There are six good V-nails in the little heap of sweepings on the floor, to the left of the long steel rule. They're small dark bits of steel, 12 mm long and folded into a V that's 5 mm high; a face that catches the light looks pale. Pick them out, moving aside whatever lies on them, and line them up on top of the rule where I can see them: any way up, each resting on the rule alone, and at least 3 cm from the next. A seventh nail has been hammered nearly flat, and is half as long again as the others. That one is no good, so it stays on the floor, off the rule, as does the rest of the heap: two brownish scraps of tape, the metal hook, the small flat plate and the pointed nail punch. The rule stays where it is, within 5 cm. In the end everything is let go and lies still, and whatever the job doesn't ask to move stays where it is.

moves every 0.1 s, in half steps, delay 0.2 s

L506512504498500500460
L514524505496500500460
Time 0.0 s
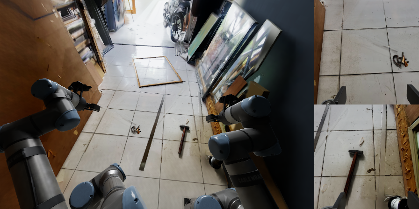C546 R589644358503589545600501491088 L409643373506588548599498490088

L535556514490500501460
L551586521486500501490
L572618530480500503460
L586642535476498503474
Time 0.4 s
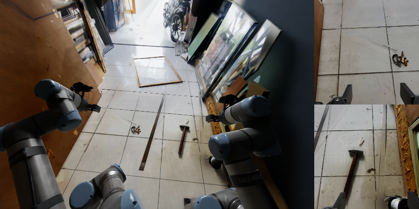C546 R589644358503589545600501491088 L412647374506589545599498490058

L596658538474498504485
L603668540472498504485
L605672542472498504500
L607674542472500504500
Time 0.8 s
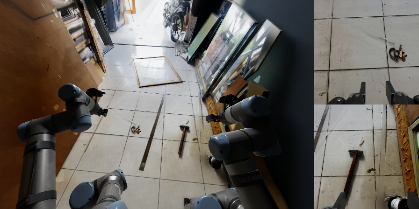C546 R589644358503589545600501491088 L422664378505593536600498491032

L607674542472500504500
L607674540470500504500
L607676540470500504500
L607676540470498506500
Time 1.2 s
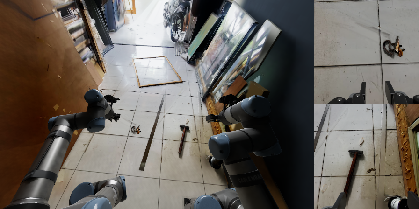C546 R589644358503589545600501491088 L434684383504597525600498491032

L607676540470498506500
L607676540470498506500
L602666538472498504500
L596658538474500504500
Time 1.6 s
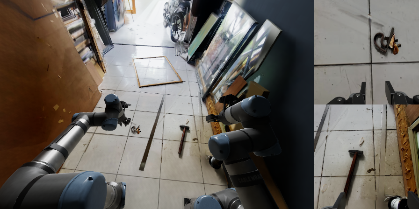C546 R589644358503589545600501491088 L447705388502599512600499492032

L580628531480500503500
L564602524484500503500
L541566516490500503500
L525540511
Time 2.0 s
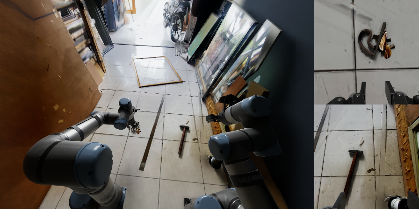C546 R589644358503589545600501491088 L458723392501600502600500492032

L512520507
L506510504
L504504504
hold
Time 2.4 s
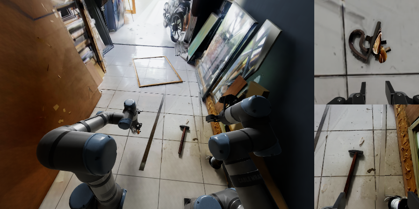C546 R589644358503589545600501491088 L460728393500600500600500492032

hold
hold
hold
hold
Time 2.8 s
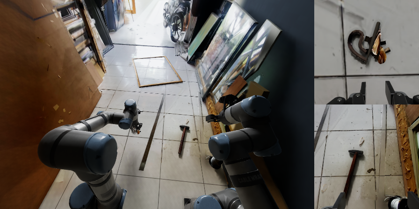C546 R589644358503589545600501491088 L461728394500600500600500492032

hold
L501506514500506500486
L504512528500510500486
L512530569500526500486
L520546607500538500490
L528562639500552500500
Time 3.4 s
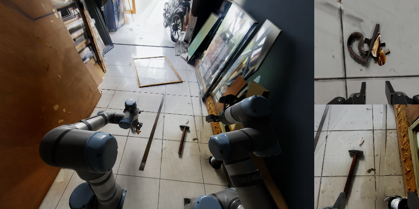C546 R589644358503589545600501491088 L461729396500600500599500490019

L534572660500560500500
L528580629500548500500
L520586593500534500500
L511578555500520500500
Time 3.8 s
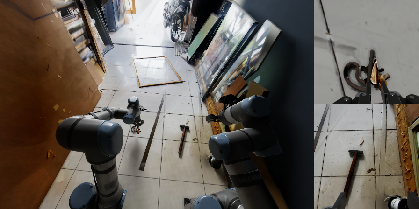C546 R589644358503589545600501491088 L465736412500600500595500469018

L506566528500510500500
L503548514
L500532504
L500518502500502500482
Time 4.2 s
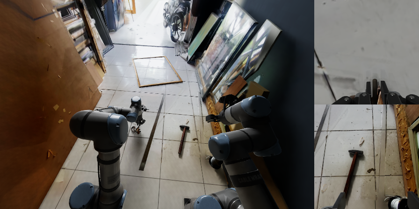C546 R589644358503589545600501491088 L466745419500600500592500461018

L500510500500500500482
L500506498498500500482
L500504498
L500504498498500500493
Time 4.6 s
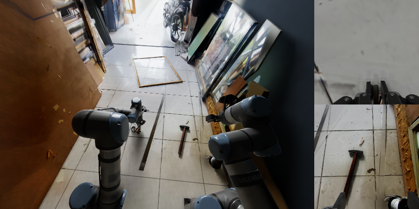C546 R589644358503589545600501491088 L466747419500600500592500461007

L500504498498500500493
L500502498500500500493
hold
hold
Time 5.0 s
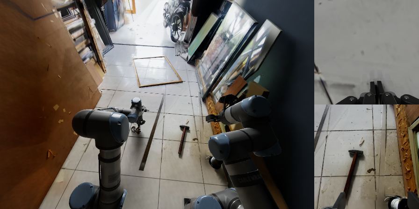C546 R589644358503589545600501491088 L466747419500600500592500461007

hold
L500502496
L500502496
L500502496
L500502496
L500502496
L500502496
L500502496
L500490496
L500476496
L501460512
L502444532
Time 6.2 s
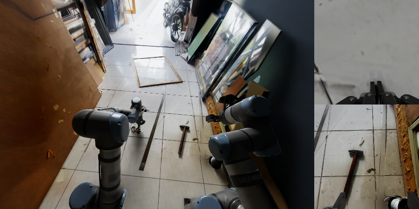C546 R589644358503589545600501491088 L466747419500600500592500461007

L507450578
L509466618
L510484634
L508498640
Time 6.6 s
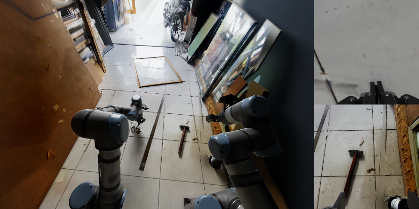C546 R589644358503589545600501491088 L467741424500600500592500461007

L507518610
L503534578
L501538546
L500538526
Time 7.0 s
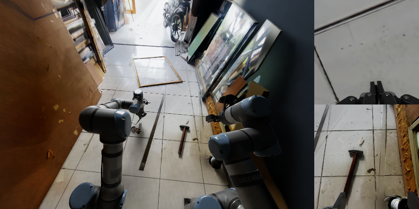C546 R589644358503589545600501491088 L468742440500600500592500461007

L499526514500500498514
L498518508500500498508
L498508504500500498508
L500504504500500500508
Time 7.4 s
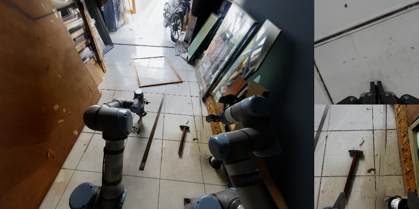C546 R589644358503589545600501491088 L468746442500600500592500461007

hold
hold
hold
hold
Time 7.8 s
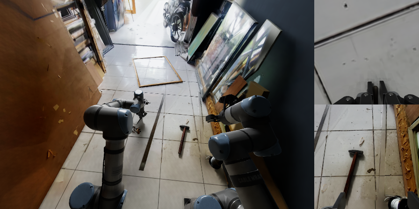C546 R589644358503589545600501491088 L468747443500600500592500461014

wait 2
L500488498
L500476498
L489458477500498500500
L475440457500494500500
L455444417500488500500
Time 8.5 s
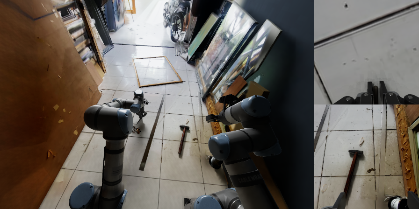C546 R589644358503589545600501491088 L468746443500600499592500461015

L435456384500482500500
L421466358500478500500
L414474343502476500500
L416480345502478500500
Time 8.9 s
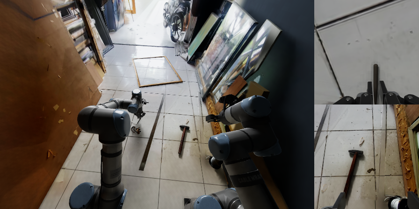C546 R589644358503589545600501491088 L462740432500600499594500466015

L421484351502478500500
L435488380500482500500
L450492405500486498500
L466494438500492498500
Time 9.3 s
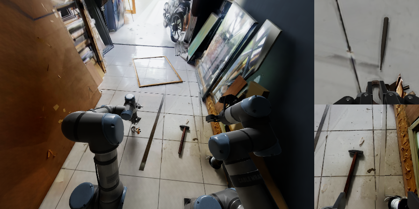C546 R589644358503589545600501491088 L453737414500600500597500474015

L480496463
L489496481
L495498490
L498498496
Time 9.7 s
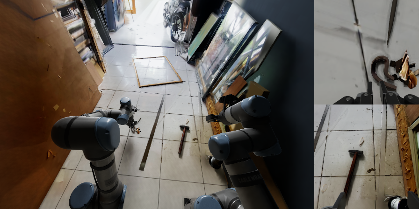C546 R589644358503589545600501491088 L449737407500600499597500478015

hold
hold
hold
hold
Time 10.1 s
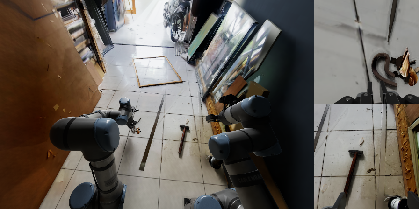C546 R589644358503589545600501491088 L448737406501600500598499478015

hold
L503512514
L505524524
L508542534
L510558539
L508560532
L507556522
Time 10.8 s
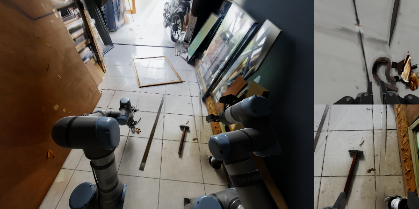C546 R589644358503589545600501491088 L449740409501600500598499478015

L505542512
L502530504
L502518502500500502486
L502512500500500502486
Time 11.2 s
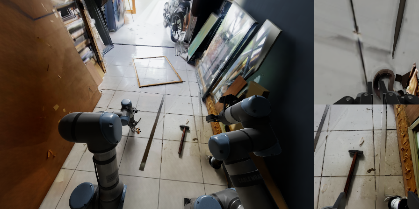C546 R589644358503589545600501491088 L450745412501600500598499478015

L502508500500500502486
L500506498
L500506498498500500491
L500506496498500500491
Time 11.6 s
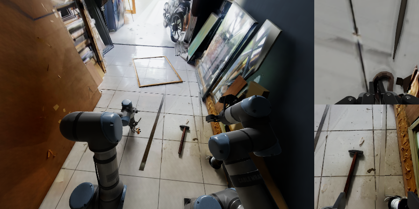C546 R589644358503589545600501491088 L450746412500600501598500478010

L500506496498500500491
L500506496
L500506496
L500506496
L500506496
L500506496
L500506496
L500506496
L500506496
L500506496
L500506496
L500492496
L500478496
L486460497
L470444500
L438452508
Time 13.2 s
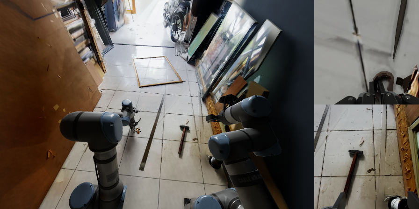C546 R589644358503589545600501491088 L450746412500600499598500478009

L410470509
L416502507
L432526506
L456536503
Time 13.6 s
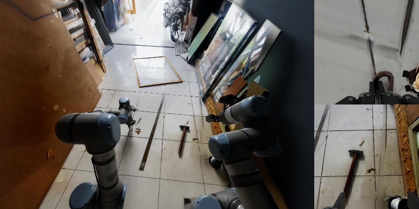C546 R589644358503589545600501491088 L442741413500600500598500478009

L474538502
L486530499500500500514
L492520498500500500511
L496512498500500500511
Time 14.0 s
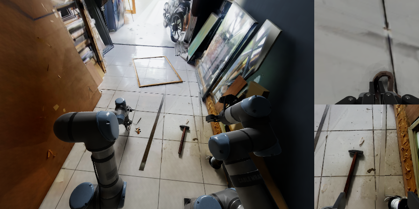C546 R589644358503589545600501491088 L437744413500600500598500478009

L498508498500500500511
L498504500
hold
hold
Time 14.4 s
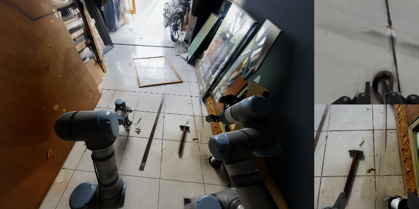C546 R589644358503589545600501491088 L437746413500600500598500478020

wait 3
L502482500
L504466500
L522454499500470500500
L540448498500442500500
L568456494500402500500
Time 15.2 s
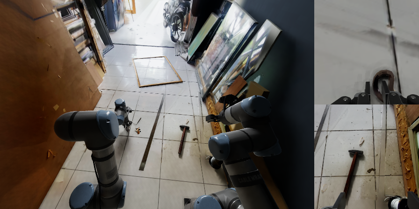C546 R589644358503589545600501491088 L437744413500600500598500479020

L588464491500372500500
L603472488500350500500
L611478487502338500500
L613480487502336500500
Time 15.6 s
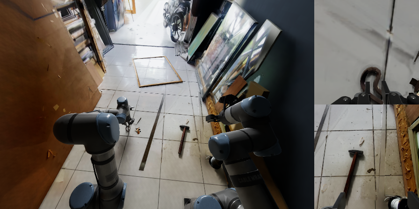C546 R589644358503589545600501491088 L445740412500600499598500520020

L613482487502336500500
L600484490502358500500
L584488491500382500500
L560492494500416500500
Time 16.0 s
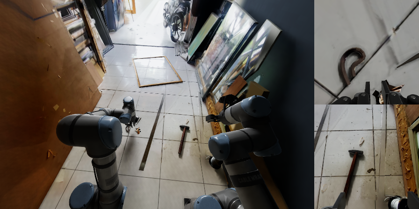C546 R589644358503589545600501491088 L456738411500600500569500573020

L538496496500448500500
L522498497500472500500
L512498499500486500500
L506498500
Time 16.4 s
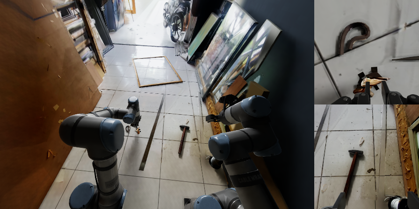C546 R589644358503589545600501491088 L463737410500600500540500592020

L504498500
hold
hold
hold
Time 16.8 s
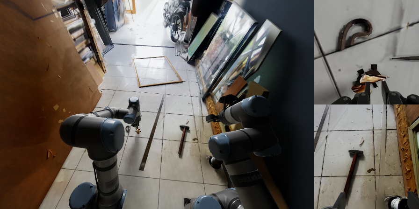C546 R589644358503589545600501491088 L464737410500600500537500593020

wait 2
L488510505
L477520509
L461538516
L447554521
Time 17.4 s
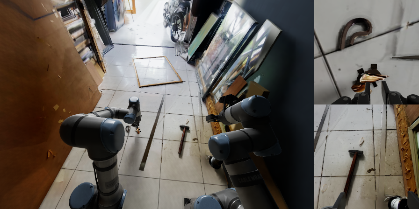C546 R589644358503589545600501491088 L464737410500600500538500593020

L457560517
L467562512
L486550505
L500538498
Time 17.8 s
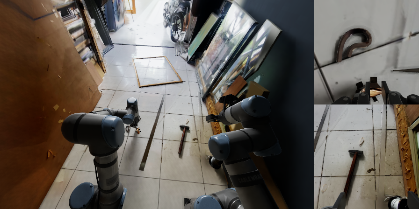C546 R589644358503589545600501491088 L459743412500600500538500593020

L506524496
L506514496
L506508496500500500480
L504506496500500500480
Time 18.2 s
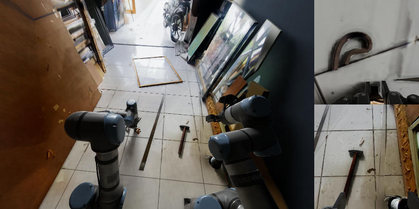C546 R589644358503589545600501491088 L458747413500600500538500593020

L502504498500500500480
L502504498
L500502498500500500490
L500502498500500500490
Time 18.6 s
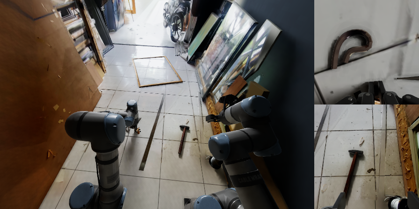C546 R589644358503589545600501491088 L459747412500600500538500593011

L500502498500500500490
hold
hold
hold
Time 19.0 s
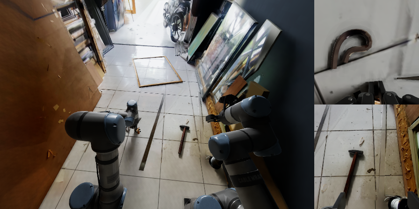C546 R589644358503589545600501491088 L459747412500600501538499593010

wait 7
L500488498
L500474498
L509458481
L520442471
L548450435
L572466399
L592482368
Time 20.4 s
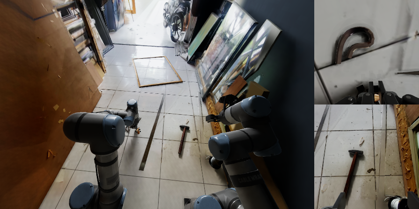C546 R589644358503589545600501491088 L460743410500600500538500593010

L605492349
L612496339
L616500335
L611500341
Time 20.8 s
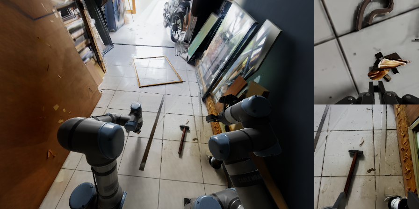C546 R589644358503589545600501491088 L472741394500600500538500593010

L603500351
L579514385
L559526414
L535530448
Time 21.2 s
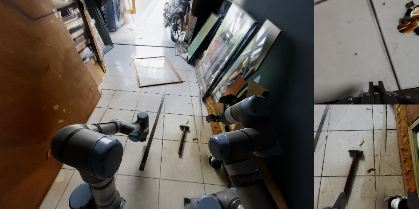C546 R589644358503589545600501491088 L485742375500600500538500593010

L520532471
L509526485500500500514
L504518494500500500510
L502510498500500500510
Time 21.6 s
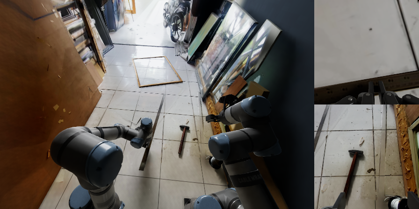C546 R589644358503589545600501491088 L489745369500600500538500593010

L500504500500500500510
hold
hold
hold
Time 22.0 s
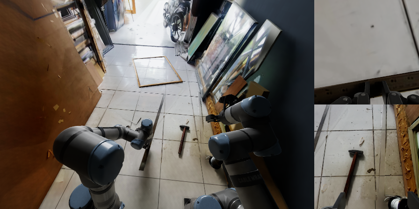C546 R589644358503589545600501491088 L490746369500600500538500593020

hold
L500486500
L500474502
L483456525500492500500
L465444552500484500500
L439450590500470500500
L417458621500460500500
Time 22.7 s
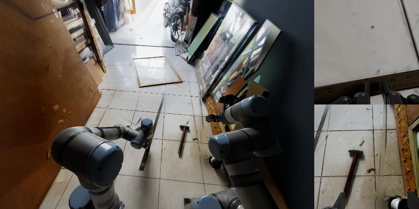C546 R589644358503589545600501491088 L489744370500600500537500593020

L400468642500452500500
L391476655500448500500
L391482653500450500500
L395486647500452500500
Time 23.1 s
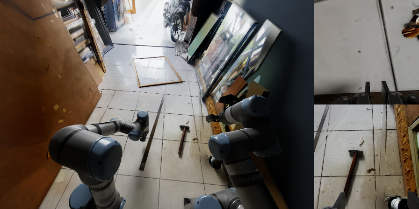C546 R589644358503589545600501491088 L479739384500600500521500598020

L413490619500460500500
L432492594500468500500
L456494561500478500500
L472496538500488500500
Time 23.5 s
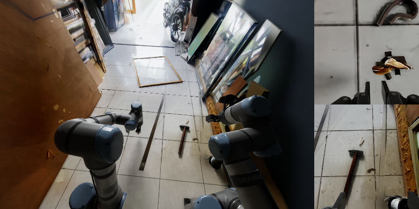C546 R589644358503589545600501491088 L467737400500600500502500600020

L485498521500494500500
L493498510
L496500504
hold
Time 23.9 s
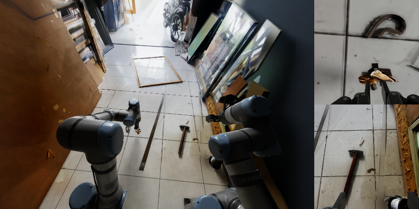C546 R589644358503589545600501491088 L464737405500600500497500600020

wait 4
L488510501
L476520499
L460538498
L448554497
L456558497
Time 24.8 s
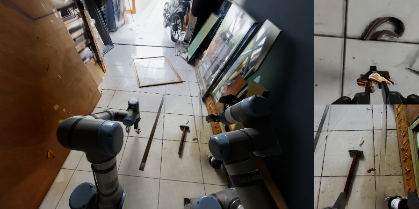C546 R589644358503589545600501491088 L462738405500600500497500600020

L468560498
L488546497
L506534498
L510522497
